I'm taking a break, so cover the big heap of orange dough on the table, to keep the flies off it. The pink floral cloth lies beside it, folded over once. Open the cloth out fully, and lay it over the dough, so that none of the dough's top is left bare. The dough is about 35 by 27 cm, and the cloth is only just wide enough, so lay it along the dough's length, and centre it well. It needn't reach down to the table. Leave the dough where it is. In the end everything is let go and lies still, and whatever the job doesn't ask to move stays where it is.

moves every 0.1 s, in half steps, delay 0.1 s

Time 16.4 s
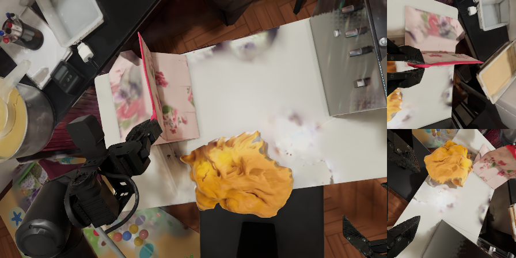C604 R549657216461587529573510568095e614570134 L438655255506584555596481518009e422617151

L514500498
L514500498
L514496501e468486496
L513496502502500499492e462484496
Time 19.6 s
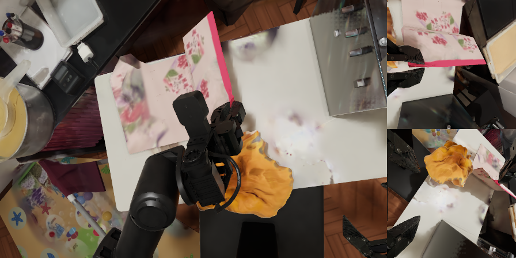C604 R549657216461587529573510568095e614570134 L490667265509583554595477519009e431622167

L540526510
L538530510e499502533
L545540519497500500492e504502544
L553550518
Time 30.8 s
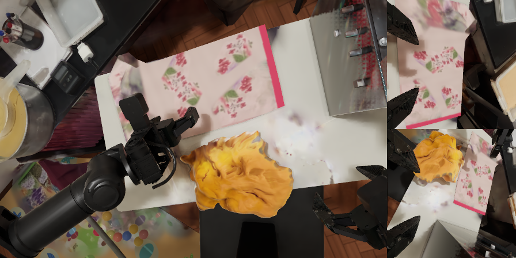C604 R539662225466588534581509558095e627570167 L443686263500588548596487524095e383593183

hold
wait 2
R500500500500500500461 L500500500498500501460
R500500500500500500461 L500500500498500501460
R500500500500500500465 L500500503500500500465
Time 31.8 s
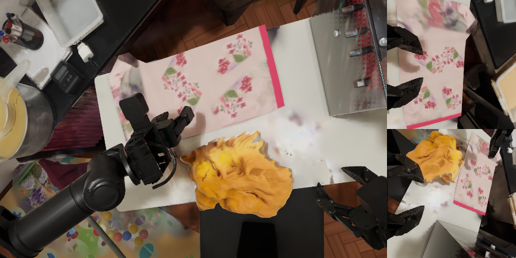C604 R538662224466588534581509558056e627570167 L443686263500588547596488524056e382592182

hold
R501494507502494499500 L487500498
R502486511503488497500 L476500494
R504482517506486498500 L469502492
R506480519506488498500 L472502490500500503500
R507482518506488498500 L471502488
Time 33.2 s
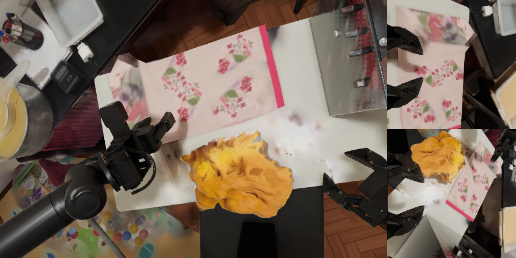C604 R539657233461586533565501576056e628567174 L428687259497588547596490525056e376583179

R491512521501502502500 L475506490
R483512526501506502500 L468508488500498503500
R485512529503506500500 L470508487
R481510530503504503500e481546503 L471508485
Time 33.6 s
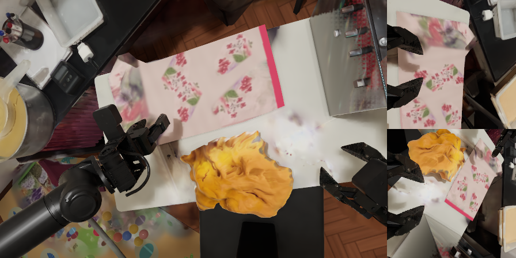C604 R537660236462586534567500574056e626574174 L424688257496588548596490525056e375580178

R490506519 L481506490
R492508515501504502500 L484506490
R491518514500508500500 L484506490
R486522515499510498500 L477508488500498503500
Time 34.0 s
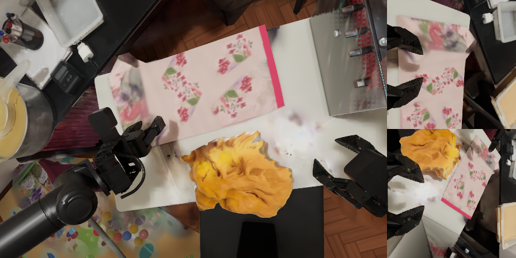C604 R535663240464586536570500571056e622583173 L420689256496588548596491525056e373578178

R483520517500510500500 L478508487
R482518519501510502500 L481508487
R486522517500510500500 L478508490
R485522516500510500500 L478508490
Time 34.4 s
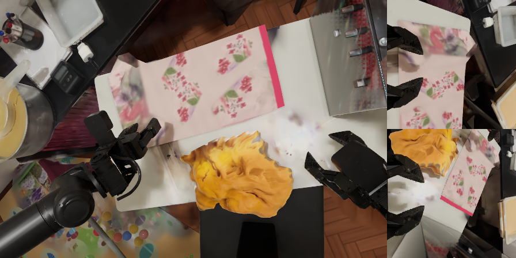C604 R532666242466586539575499567056e617590173 L416690254495588548596491526056e373576177

R486522517500508500500 L478508487497500503500
R486522515499508498500 L481508487
R489522515500510497500 L482508489
R485522513500510500500 L483508486e498498489
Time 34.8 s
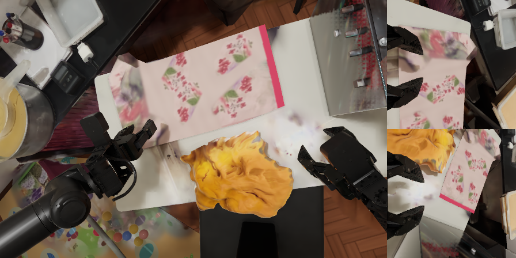C604 R530671246470586541579498561056e611598173 L412691253494588547596492526056e372575177

R486526512500508500500 L481508487500498503500e498498489
R488524513500508500500 L481510487
R486524515500508500500 L484510488
R489518512500508500500 L484506490
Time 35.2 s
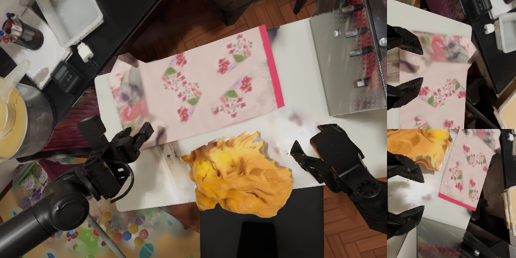C604 R528676248473586543583498556056e605603173 L409692251493588547596493527056e372574176

R489518512500508500500e472524495 L485508489
R489522512500508500500 L485510489
R488526511499508498500 L484510488
R489526512499508498500 L481510487500500503500
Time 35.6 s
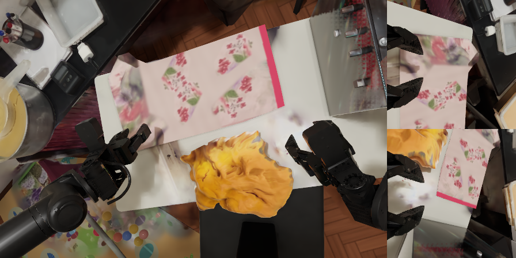C604 R526680251476586544585497552056e601607172 L407693250493588547596493527056e371573175

R488524513500508500500 L481510487
R489524515500510500500 L484512488
R488524513500510500500 L482510489
R489520512500508500500 L484508490498500501500
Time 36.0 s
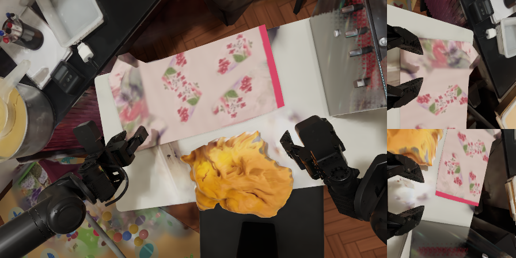C604 R524685253480586546589496546056e596610172 L404695248492588548596494527056e371573175

R491520511500506500500 L485510489
R492522515500508500500 L485512489500500503500
R490524516500510500500 L483514486
R490524516500510500500 L485514486
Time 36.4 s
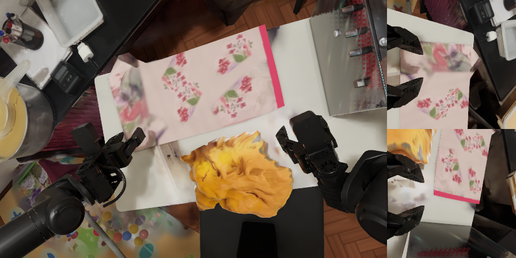C604 R523690256483586547591496541056e591613173 L401697247491587548596495527056e371572175

R490524516499508498500 L485514486
R490524516499508498500 L484514488498500501500
R490522516500510500500 L484514488
R492518512500508500500 L489512491
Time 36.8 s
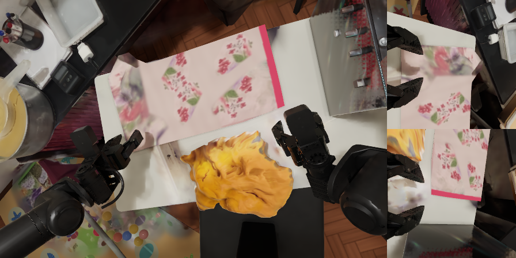C604 R521694259486587548594495535056e586616174 L398699245490588547596496527056e371573174

R493518514500506500500 L489514488498500501500
R494520518 L489516488
R494522521500506500500 L485516486500498503500
R494522521500508500500e470510508 L485516486
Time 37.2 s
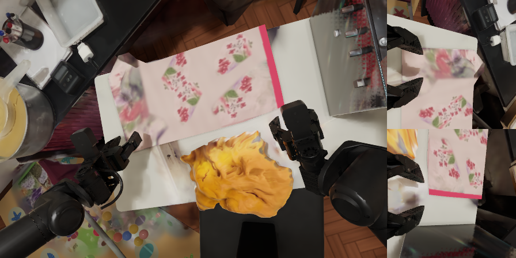C604 R520699262489587548595495531056e581617175 L395701244489587547596497527056e372574174

R491520521498506501500e470510508 L485518486
R493520519498506501500 L485516486
R496518522500506500500 L487514488
R495514515 L491512489
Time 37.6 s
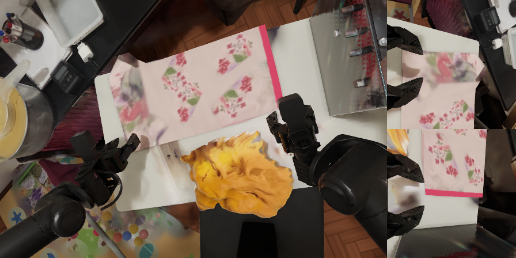C604 R519703266491587549596495527056e577619177 L392704242489587547596498528056e372575173

R496512514498504501500 L492512491498500501500
R498512515 L492512491
R497510518e500498524 L494512490
R500510518e503498524 L492510491
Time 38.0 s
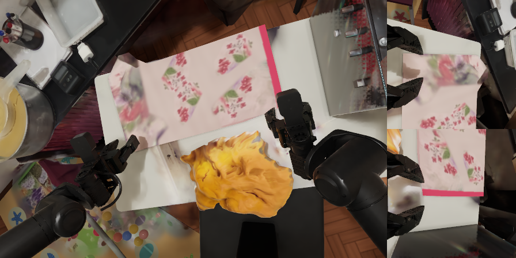C604 R517705268491587548597497525056e575619179 L391706241488588547596498528056e372576173

R503510516500500500500 L492510491
R503510513 L493510492
R501508513498502501500 L495510491500500503500
R498506510 L496508493
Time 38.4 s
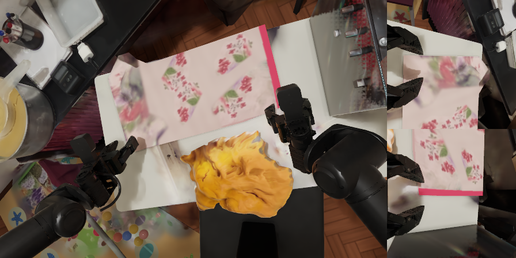C604 R518707270491587548597497525056e574619182 L390707240488587547596499528056e373577172

R498504510 L496508490
R501506510 L493506492
R501504510e506496519 L496506493
R499504508e509496519 L498506494
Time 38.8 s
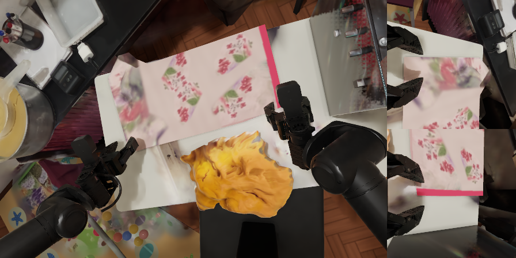C604 R517708272490588547597498524056e574619184 L389708239487587547596500528056e373577172

R505506509499502498500 L498506494
R505506509 L498506494
R501504510 L498506494
R501504510 L496506493
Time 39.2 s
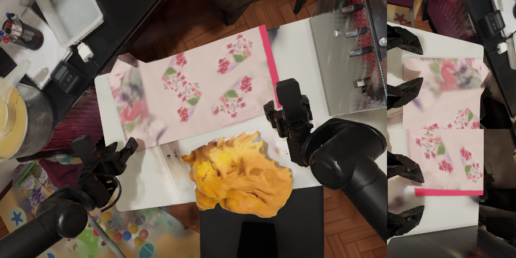C604 R517709273491588547597497523056e574619186 L388709239487587547596499528056e373578172

R499504508 L496506493
R499504508 L498506494
R498504507e507496515 L498506494
R498504507500502503500e509494516 L498506494
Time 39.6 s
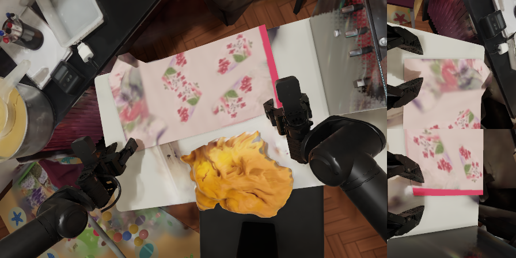C604 R516710274490588547597499523056e573619188 L387710238487587547596500528056e373578171

R507504508 L498504494
R510502505 L500504494
R504502502 L502502496
L502502496
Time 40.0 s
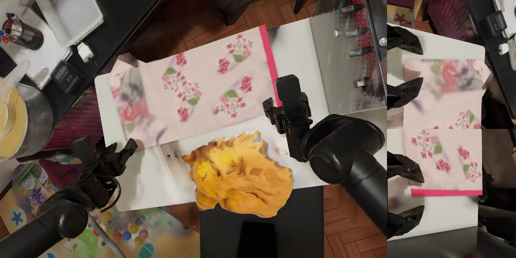C604 R517710275490588547597499522056e574618189 L387710238487587547596500528056e374578171

hold
hold
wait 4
R501502502500500500474 L500502500498498501476
R501504502500500500474 L500506500498498501476
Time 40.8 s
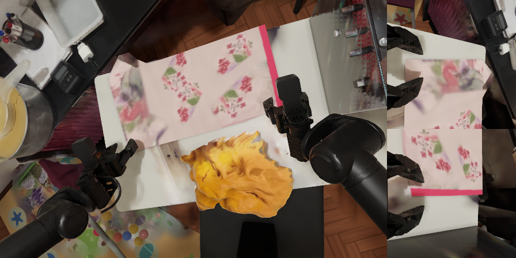C604 R517711275490588547597499522051e574618189 L387711237486588546596500528051e374579171

R501506504500500500480 L500508500500498500481
R501506504500498500492 L497506500500498500493
R500506506 L498506501
R500506506 L498506501500498500500
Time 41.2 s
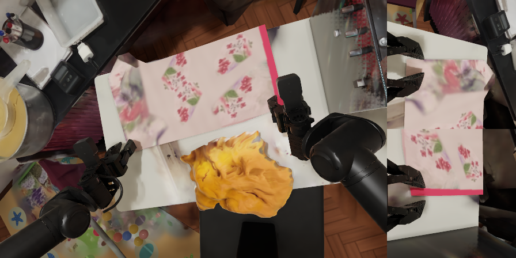C604 R517712276490588547597499523031e574618190 L387712237486588546596500529033e374580171

R501506507 L498508501498496501500
R498506507500500503500e505496512 L498508501
R497504505e508496512 L498506501
R503506503 L496506501
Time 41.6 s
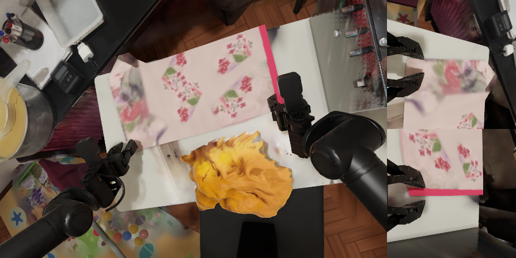C604 R517713277489588546597500523031e574618191 L388714237485588545595500531033e375582171

R501506502 L496506501
R500508500 L498506501
R498508501 L498508501
R497508500 L498508501
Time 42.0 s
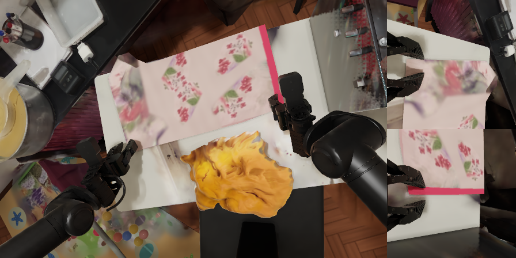C604 R518715277489588546597500523031e575617192 L388715237485588545595500531033e376583171

R494504500 L498504501
R496504501 L500504503
R496504501 L500508503
R496506501 L498508501
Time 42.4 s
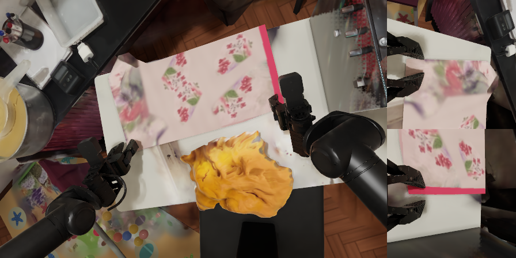C604 R518716277489588546597500523031e574617193 L388716237485588545595500531033e376584170

R494506500e502496509 L498508501
R494506500e504496510 L497508503
R501504502 L500504503
R504506502 L497504503
